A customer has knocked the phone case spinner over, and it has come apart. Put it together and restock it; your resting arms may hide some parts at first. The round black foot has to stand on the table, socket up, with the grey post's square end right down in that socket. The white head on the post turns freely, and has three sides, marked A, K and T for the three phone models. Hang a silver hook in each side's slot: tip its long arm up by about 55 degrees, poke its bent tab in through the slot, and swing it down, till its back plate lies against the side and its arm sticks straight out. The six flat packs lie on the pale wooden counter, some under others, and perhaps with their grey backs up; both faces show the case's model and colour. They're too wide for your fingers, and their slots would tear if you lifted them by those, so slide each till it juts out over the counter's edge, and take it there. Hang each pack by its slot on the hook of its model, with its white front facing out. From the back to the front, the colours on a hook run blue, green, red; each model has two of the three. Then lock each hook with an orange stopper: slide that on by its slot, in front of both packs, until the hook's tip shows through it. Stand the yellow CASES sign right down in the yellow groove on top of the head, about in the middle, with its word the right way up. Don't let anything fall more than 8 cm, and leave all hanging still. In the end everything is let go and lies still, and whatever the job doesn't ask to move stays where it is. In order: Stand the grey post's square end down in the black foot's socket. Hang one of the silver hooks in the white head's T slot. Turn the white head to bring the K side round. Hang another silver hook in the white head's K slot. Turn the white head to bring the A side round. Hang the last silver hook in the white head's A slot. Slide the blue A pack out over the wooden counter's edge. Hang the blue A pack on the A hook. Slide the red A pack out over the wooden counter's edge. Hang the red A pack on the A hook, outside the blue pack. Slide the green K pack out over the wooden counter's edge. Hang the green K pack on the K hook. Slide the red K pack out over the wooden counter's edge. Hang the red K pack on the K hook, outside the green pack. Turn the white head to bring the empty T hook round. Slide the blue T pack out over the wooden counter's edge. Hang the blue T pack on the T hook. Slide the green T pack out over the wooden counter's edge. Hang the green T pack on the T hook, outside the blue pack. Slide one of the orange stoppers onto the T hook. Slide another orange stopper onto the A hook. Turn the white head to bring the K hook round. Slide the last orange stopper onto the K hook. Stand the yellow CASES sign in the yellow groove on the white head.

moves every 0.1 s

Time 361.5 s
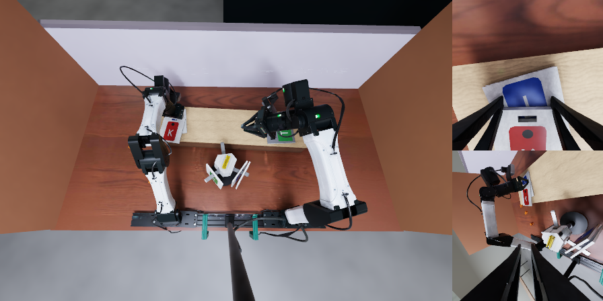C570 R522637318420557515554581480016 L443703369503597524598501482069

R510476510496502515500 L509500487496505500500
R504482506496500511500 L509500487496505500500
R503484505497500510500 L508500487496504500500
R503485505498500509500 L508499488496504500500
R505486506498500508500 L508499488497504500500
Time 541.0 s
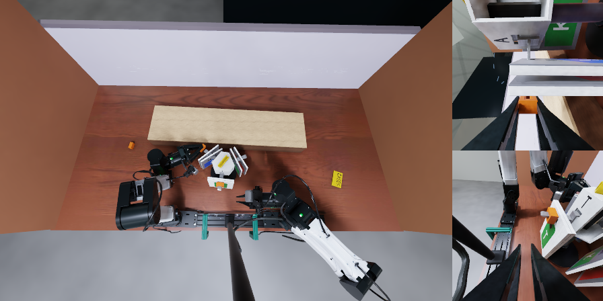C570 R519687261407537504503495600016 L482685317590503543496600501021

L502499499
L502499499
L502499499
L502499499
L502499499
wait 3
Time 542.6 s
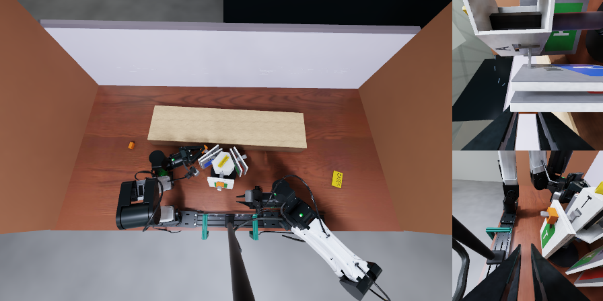C570 R519687261407537504503495600016 L484685315591502541496600502021

L505500496
L504498497
L502498498
L500498500
L500498501
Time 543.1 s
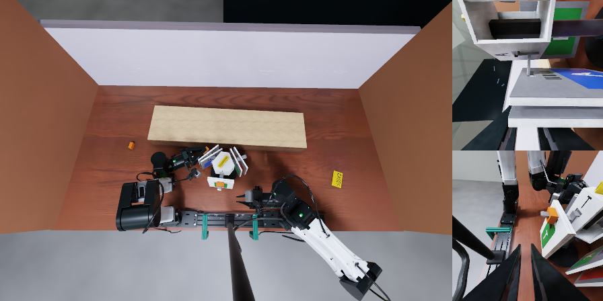C570 R519687261407537504503495600016 L486685313591503541497600501021

L500498501
L500498501
L499498501
L499498500
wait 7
L501500500
L503500498
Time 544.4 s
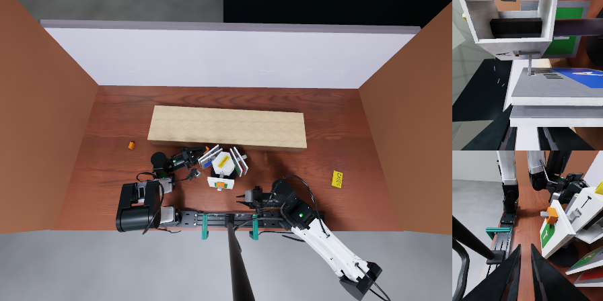C570 R519687261407537504503495600016 L486685313591502541497600502021

L505501497
L507501495
L507501495
L507501496500499500490
L506501496
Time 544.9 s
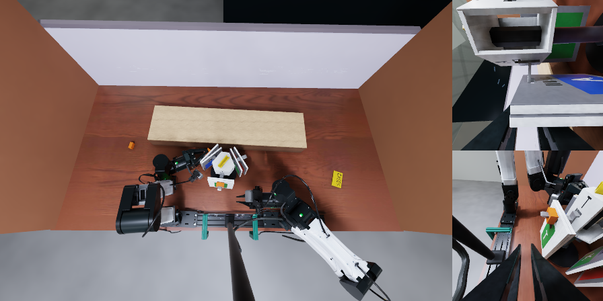C570 R519687261407537504503495600016 L488685311591502542496600502021

L506501497
L504501499
L503501500
L501500500
hold
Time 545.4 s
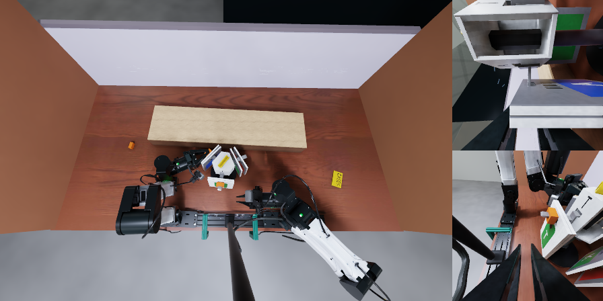C570 R519687261407537504503495600016 L489685311591502542496600502021

hold
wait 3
L501500500500500500540
L501500499500500500540
L500500499500500500526
hold
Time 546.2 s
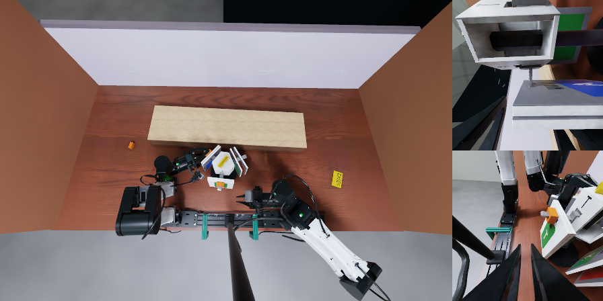C570 R519687261407537504503495600016 L489685311591502542496600503061

hold
hold
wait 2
R497486502503498496540 L495501498
R495473504507497493540 L490501495
R491459512513496490518 L484501492
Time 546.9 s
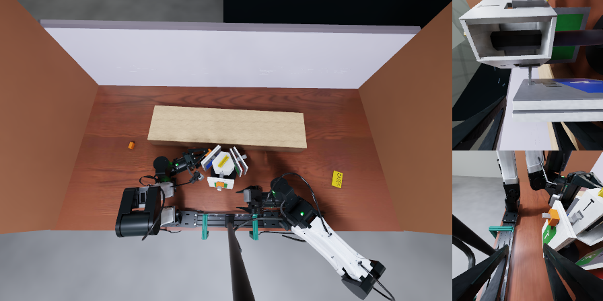C570 R518683261410543502500496600055 L487685310590502544496600502061

R489454519518496488500 L481500490
R492467518516497490500 L486501490
R492474522518497488500 L487500494497502500500
R493478526518497485500 L486501499494500498500
R490476532520495483500 L484497511492496497500
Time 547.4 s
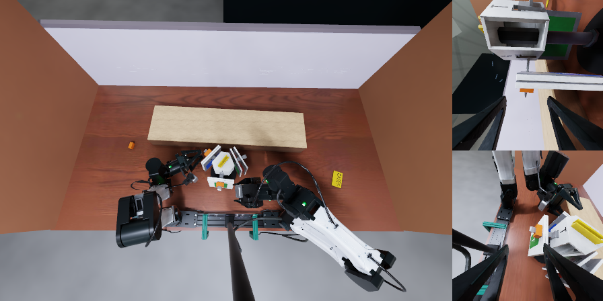C570 R515671268419559504492482598055 L481686309589504546499600494061

R490477534522494482500 L484497521487494495500
R491480533522492482500 L483495529484491493500
R491482532522490481500 L481492535485489493500
R492486532520489481500 L480495536481487491500
R492487531520488481500 L479497536480486491500
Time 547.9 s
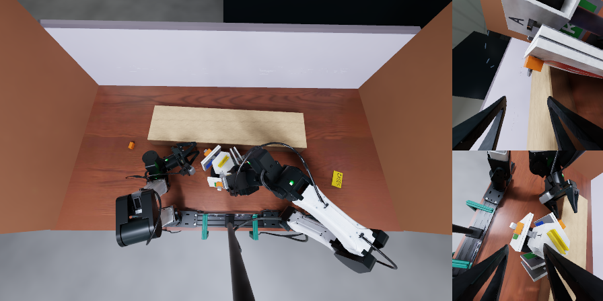C570 R511666279438578508473469591055 L476686318584508554510595471061

R495490523516491488500 L483497527486489493500
R495492521514491489500 L484497526488490494500
R497493518512491488500 L484499525488490494500
R494493519511491488500 L483498525488490494500
R496496514509493491500 L486497520492493496500
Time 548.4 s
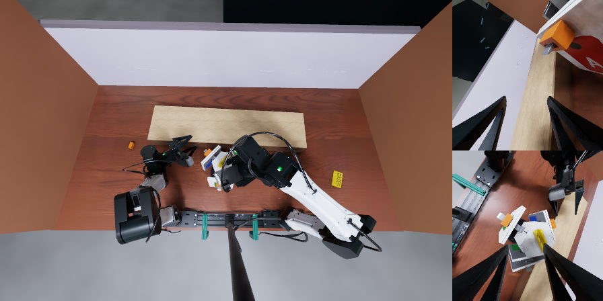C570 R509664286450586512458464583055 L471687325578513562521587456061

R497496512508494493500 L488497518493494496500
R498496510506494493500 L489497517494494497500
R497496510506494493500 L488498516494494497500
R497498510506495494500 L488497516495494497500
R497497510506495494500 L488497516495495497500
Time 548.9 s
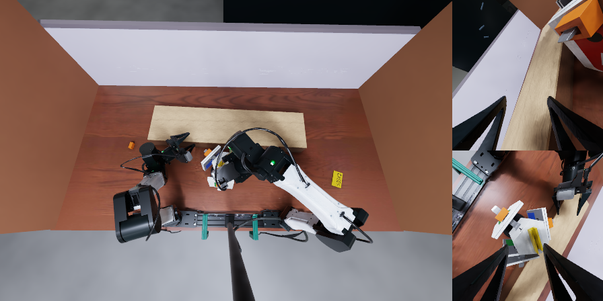C570 R508663290457589513450464578055 L469687328574515565528582449061

R498497509505495494500 L489497516494495497500
R497497508504495495500 L490496515496496498500
R498498506503497496500 L492495512499497499500
R498498504503498498500 L493496510
R498498503502499499500 L494496508
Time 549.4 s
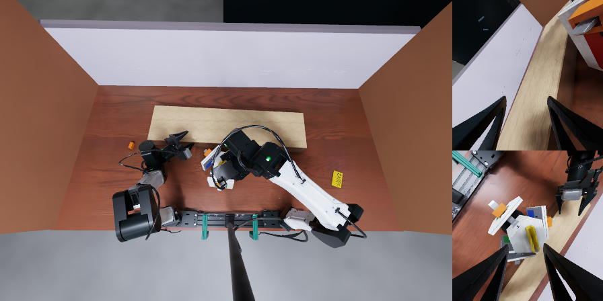C570 R508663291461591514445464576055 L468688330572517567531578446061

R499498502 L494496508
R499498502 L494496508
R499498502 L494496508
R499498502 L494496508
R498498502 L494495508
R498497502 L495495508
R499499501 L496496506
L497497505
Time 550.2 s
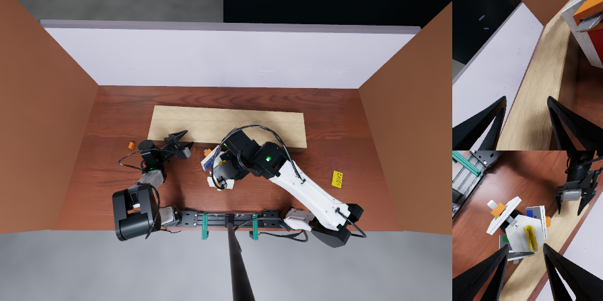C570 R508663292461591515445464575055 L467687331572517567532578446061

L497497505
L497497505
L497497505
L497496505
L497496505
L497496505
L497496505
L497496505
L497496505
L498497504
L499499502
hold
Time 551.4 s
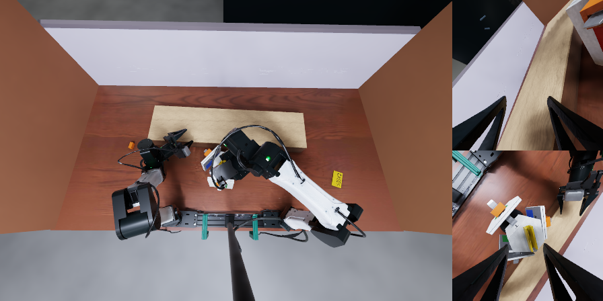C570 R508663292461591515445464575055 L466687332572517568532579447061

hold
R498500507503495493500 L493501508494496496500
R496501514505490487500 L487502515488491493500
R494505519507487484500 L482503521483487490500
R496508520507486483500 L480504522481485489500
R498512515505489486500 L478504522481484489500
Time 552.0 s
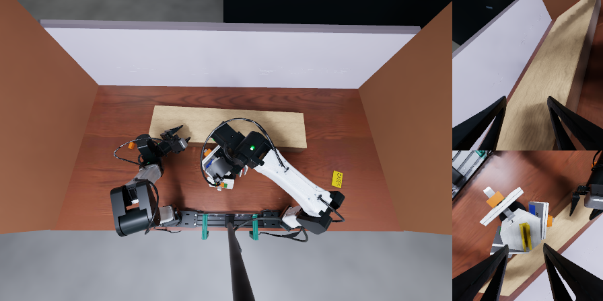C570 R506664296476596514430473566055 L461688338565523572545565439061

R499515512503491489500 L478505521481483489500
R501518506501495492500 L477504521481483489500
R501517504499497494500 L477505520481483488500
R502512501499499496500 L476504519483482488500
R501510501499499497500 L476505517483482488500
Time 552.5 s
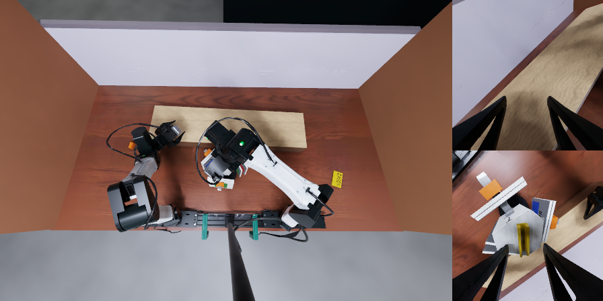C570 R506669299483598513424478562055 L453690346553533578566540437061

R502508500 L476505516482481488500
R502507500 L476505515483481489500
R502507499 L476504514484481489500
R502507499 L475505513484480489500
R502507499 L475505512484480489500
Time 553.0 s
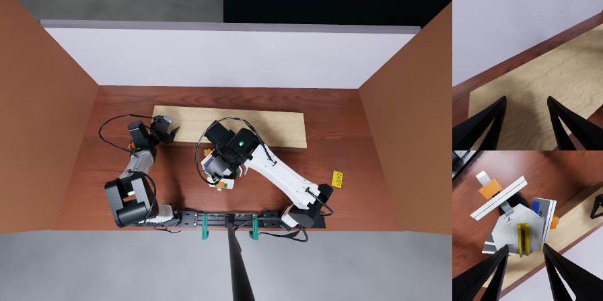C570 R506669299483598513424479561055 L444692351541546579584515448061

R502507499 L475504511485479489500
R502507499 L474503510486479489500
R502507499 L474504508485479489500
R501505500 L474504507486478490500
R500503500 L474503506487478490500
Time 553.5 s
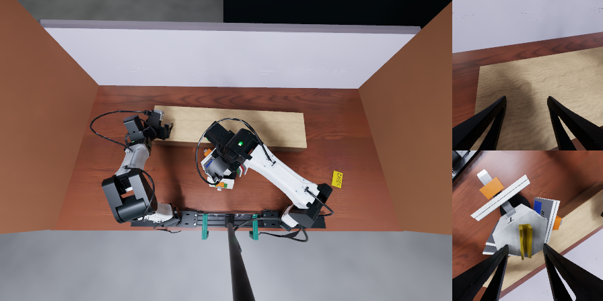C570 R506670299485598513424480561055 L435694354527558577595493471061

L474503505487477491500
L474503504487477491500
L474502502487477491500
L473502501488476492500
L473501500488476492500
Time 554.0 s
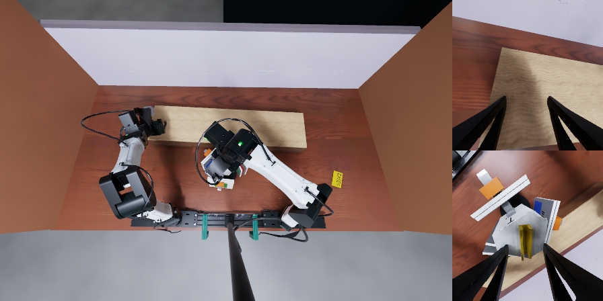C570 R506670299485598513424480561055 L426695354514570570598479502061

L474501499488475493500
L474501497489475493500
L473500496490475494500
L473500494490474494500
L473499494490474495500
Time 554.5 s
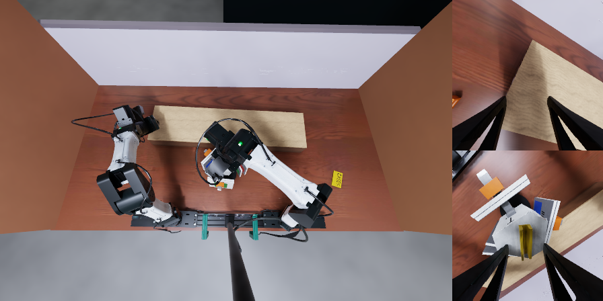C570 R506670299485598513424480561055 L417695352502580560589472535061

L474498492490474496500
L474498491490473497500
L474497489491473497500
L474497488491473498500
L474496487491472499500
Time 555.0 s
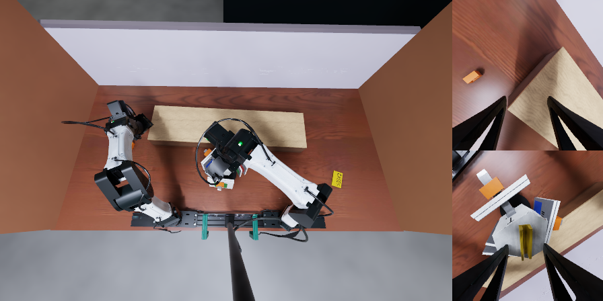C570 R506670299485598513424480561055 L409694347490589545571474565061

L474495486492472500500
L474494485492472501500
L474493483492472501500
L474492482492471502500
L475491481493471503500
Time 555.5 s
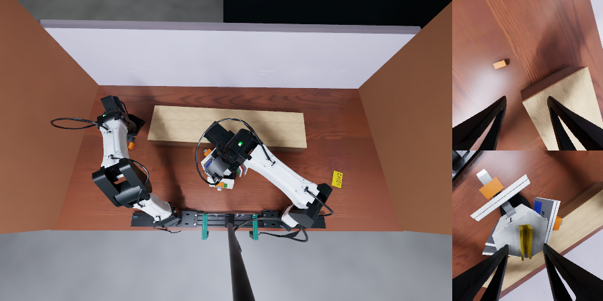C570 R506670299485598513424480561055 L401691341479594528544483588061

L476490480493472505500
L476490479493472506500
L475501482493475507500
L474512486494478508500
L478528490494484508500
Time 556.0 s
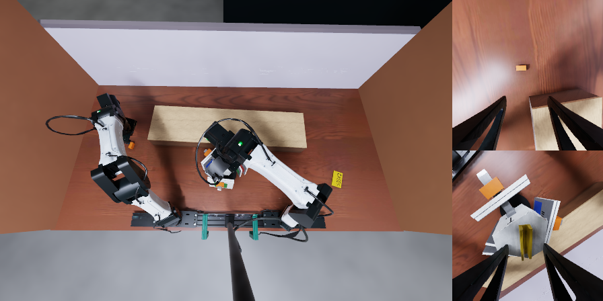C570 R506670299485598513424480561055 L393690335468594513516492598061

L482535494494490508500
L487538493494494506500
L492538490492496504500
L495527489493498503500
L496523490494499503500
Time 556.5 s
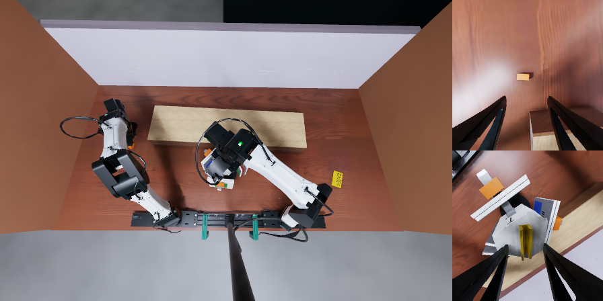C570 R506670299485598513424480561055 L389700336462592509510495599061

L496521490495499503500
L497523490494499503500
L497523489494499503500
L497521490494499502500
L498520490494499502500
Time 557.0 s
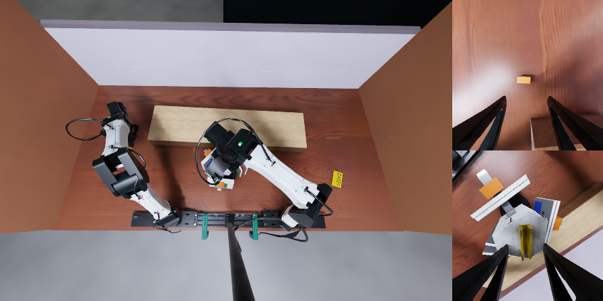C570 R506670299485598513424480561055 L388705336460591508509496599061

L498519491495499502500
L498519490495500502500
L499517490495500502500
L499515490494500502500
L499512490495499501500
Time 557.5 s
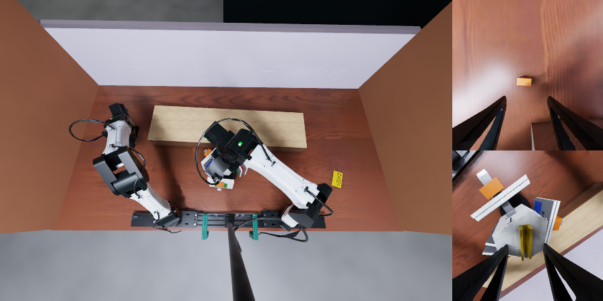C570 R506670299485598513424480561055 L387708335459591507509496600061

L500511490495500501500
L500510491495500501500
L500510491495500501500
L500510491496500501500
L500510491496500501500
L500510491495500501500
L500509491495500501500
L500509491496500501500
L500509491496500501500
L500509491495500501500
L500509491496500501500
L500509491496500501500
L500509491495500501500
L500509491496500501500
L500509491496500501500
L500509491496500501500
L500509491495500501500
L500509491495500501500
L500507493496500501500
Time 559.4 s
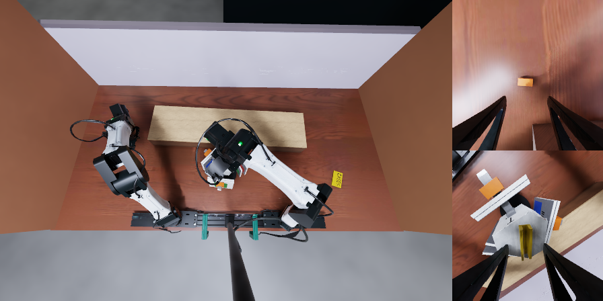C570 R506670299485598513424480561055 L387708335459591506509497600061

L500507493496500501500
L500508493496500501500
L500507493497500501500
L501508493497500500500
L501507494497500500500
L500506495497500501500
L500506495497500501500
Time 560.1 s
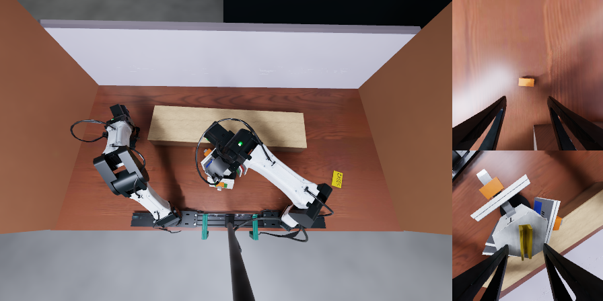C570 R506670299485598513424480561055 L387709334459591505509498600061

R499500498500500500465 L500506495
R499500496500500500465 L500506495
R498499496500500500483 L500506495
R499497498 L501505495
R500497499499508502500 L501504497
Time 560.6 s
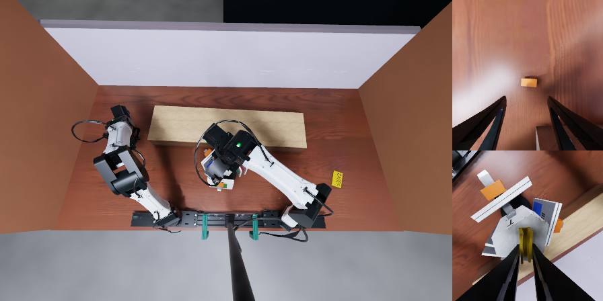C570 R506671298485598512423481561020 L387710333458591504508500600061

R500497499497516503500 L501502499
R500497499495530505500
R500497498493541507500
R500497498491551508500
R500497497490557509500
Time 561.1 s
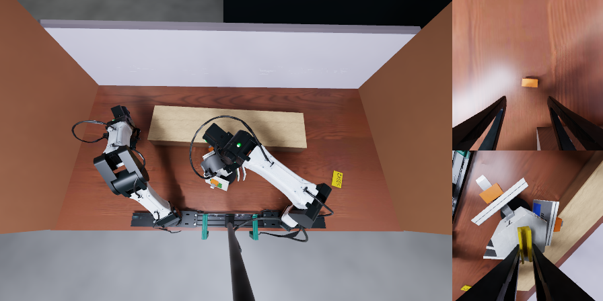C570 R506671298486598514454481587020 L387710333458591503508500600061

R500497497489560510500
R499497497488562510500
R499497497488563510500
R499497497488563510500
R499497497488563510500
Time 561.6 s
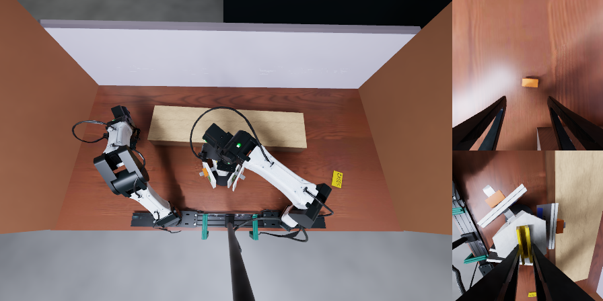C570 R506671298486598514526490596020 L387710333458591503508500600061

R499497497488563510500
R499497498488564510500
R499496498488564510500
R499496499488564510500
R499496499489564510500
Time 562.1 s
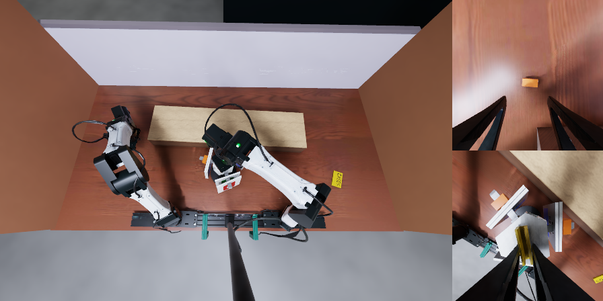C570 R505671297486598513585505552020 L387710333458591503508500600061

R499496499490560510500
R499496500490557509500
R499497499491550508500
R499497500492544508500
R500497500493535506500
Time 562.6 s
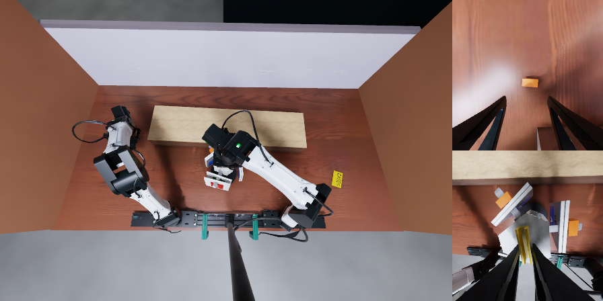C570 R505671297485598513598516493020 L387710333458591503508500600061

R500497500495528505500
R500497500497514503500
R500497501499503501500
R500493501501496501500
R500489501503492501500
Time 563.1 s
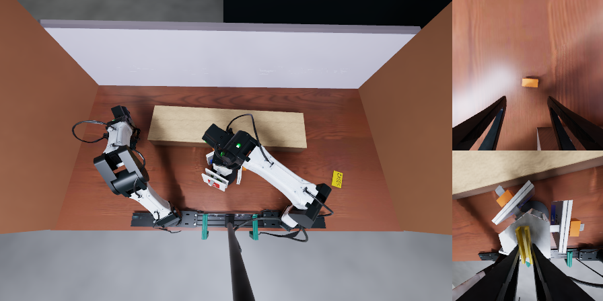C570 R505671297485598512596517480020 L387710333458591503508500600061

R500480501505493504500
R501471501506495506500
R501464501507497508500
R500458501508498510500
R500461502507499509500
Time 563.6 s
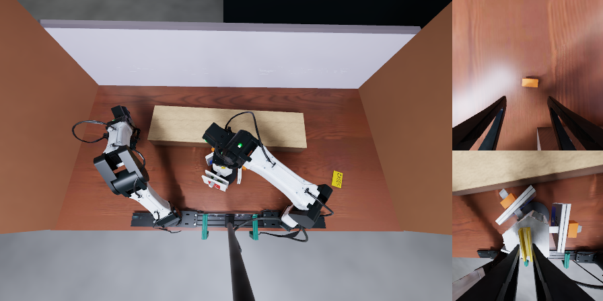C570 R504668297483598514597519485020 L387710333458591503508501600061

R501466501506499508500
R502472500505499507500
R502475500505499507500
R502475500505500507500
R502475500505500506500
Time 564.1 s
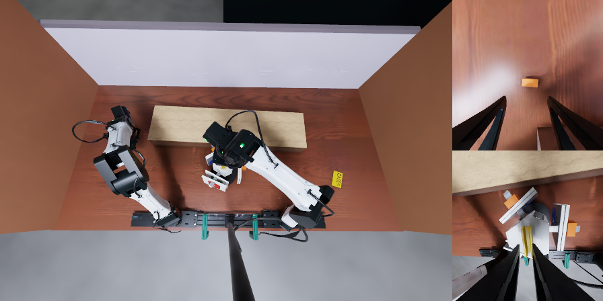C570 R504667297482597515597520486020 L387710333458591503508501600061

R502476500505500506500
R502476500505500506500
R502476500504500506500
R502476500504500506500
R502476500505500506500
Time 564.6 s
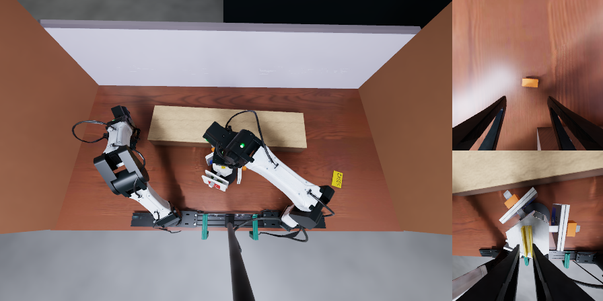C570 R504666297482597515597520486020 L387710333458591503508501600061

R502476500505500506500
R502476500504500506500
R502476500504500506500
R502476500505500506500
R502476500505500506500
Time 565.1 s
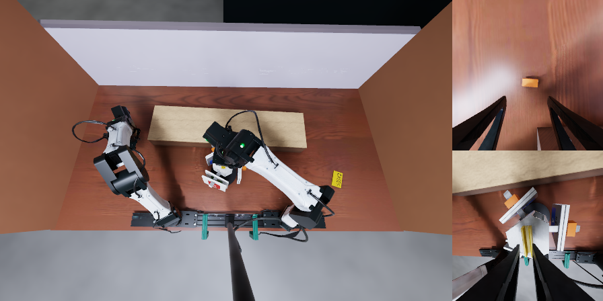C570 R504666297482597515597520486020 L387710333458591503508501600061

R502476500504500506500
R502476500504500506500
R502476500505500506500
R502476500505500506500
R502476500504500506500
R502476500504500506500
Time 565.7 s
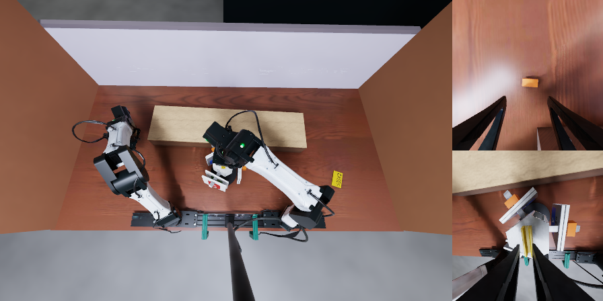C570 R504666297482597515597520486020 L387710333458591503508501600061

R502476500505500506500
R502476500505500506500
R502476500504500506500
R502476500504500506500
R502476500505500506500
R502476500505500506500
R502476500504500506500
R502476500504500506500
R502476500505500506500
R502476500505500506500
R502476500504500506500
R502476500504500506500
R502476500505500506500
R502476500505500506500
R502476500504500506500
R502476500504500506500 L498507502500503498486
R502476500505500506500 L496514504500505497486
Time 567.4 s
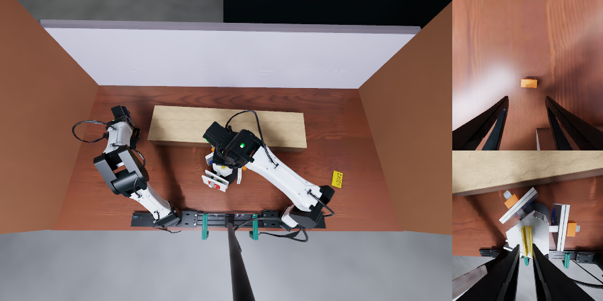C570 R504666297482597515597520486020 L387711334457590504510500600052

R502476500505500506500 L495521504499506496493
R502476500504500506500 L494523501499505496500
R502476500504500506500 L495519501499505496500
R502476500505500506500 L496515501500504497500
R502476500505500506500 L497512501500503498500
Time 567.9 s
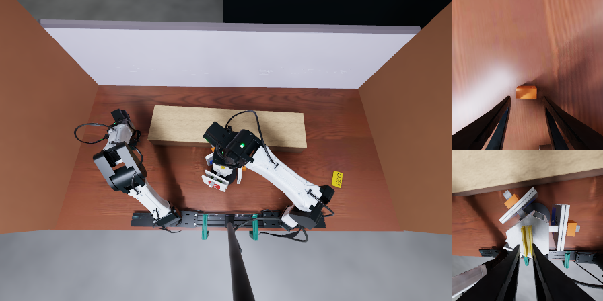C570 R504666297482597515597520486020 L384718335459591506515501599048

R502476500504500506500 L498511500
R502476500504500506500 L498509500
R502476500505500506500 L498509500
R502476500505500506500 L497509500
R502476500504500506500 L498508500
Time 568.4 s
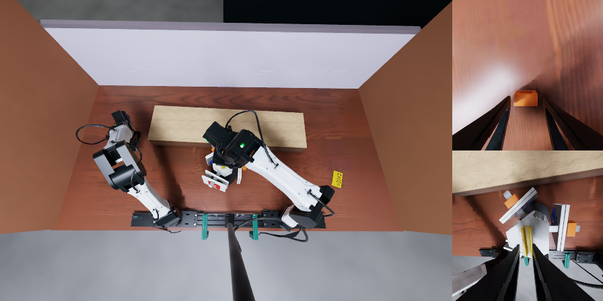C570 R504666297482597515597520486020 L383722335459591505516501599048

R502476500504500506500 L499506500
R502476500505500506500 L500503500
R502476500505500506500 L500501500
R502476500504500506500 L498501499501498499500
R502476500504500506500
R502476500505500506500
R502476500505500506500
R502476500504500506500
R502476500504500506500
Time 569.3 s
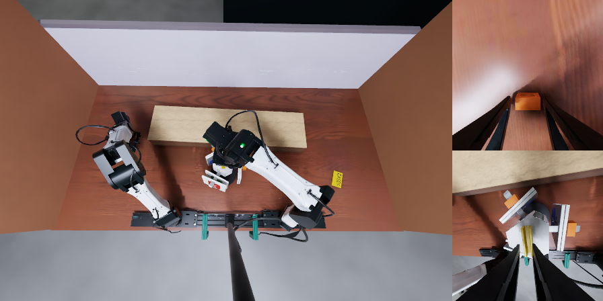C570 R504666297482597515597520486020 L382722334460591505515502599048

R502476500505500506500
R502476500505500506500
R502476500504500506500
R502476500505500506500
R502476500505500506500
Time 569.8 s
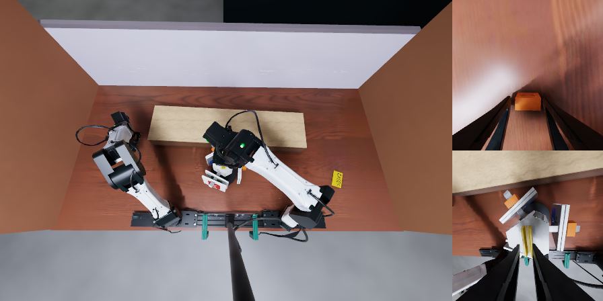C570 R504666297482597515597520486020 L382723334460592505515501599048

R502476500504500506500
R502476500504500506500
R502476500505500506500
R502476500505500506500
R502476500504500506500
R502476500504500506500
R502476500505500506500
R502476500505500506500
R502476500504500506500
R502476500504500506500
R502476500505500506500
R502476500505500506500
R502476500504500506500
R502476500504500506500
R502476500505500506500
R504470500506501508500 L500499501500500500469
R506465500507501510500 L500499501500500500469
R520466499506506512500 L500499501501500500485
R534471499505510513500 L500499501501500500487
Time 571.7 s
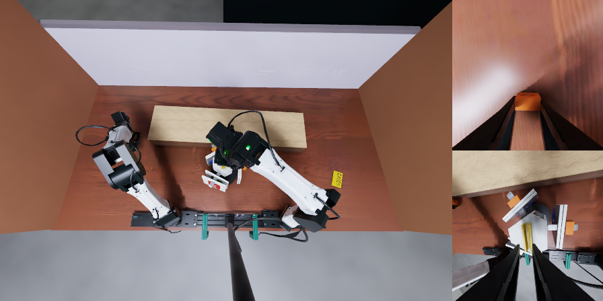C570 R507663296477596518596525485020 L382723334461592505515501599031

R544483498502513511500 L500499501500500500487
R545493498499515509500 L500499501500500500487
R543500497497515507500
R531498497498511506500
R530497497498511507500 L500494501
